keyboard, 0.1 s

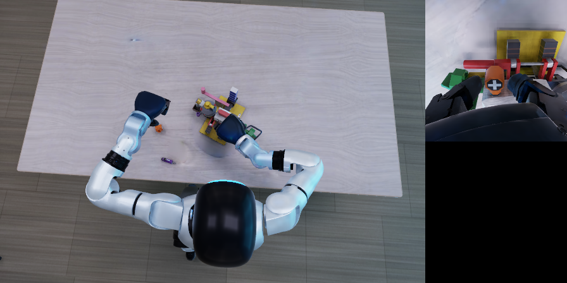R 66 899 249, 14 96 23, -87 1 49, 31, tips -18 69 128, -17 109 126, -51 51 54. L -176 805 272, -1 100 -2, 53 3 85, 26, tips 2 65 127, 3 99 132, 43 43 56. Camera 996, 0 97 23, 100 0 0

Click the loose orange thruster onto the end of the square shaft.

R> z7 L> z6
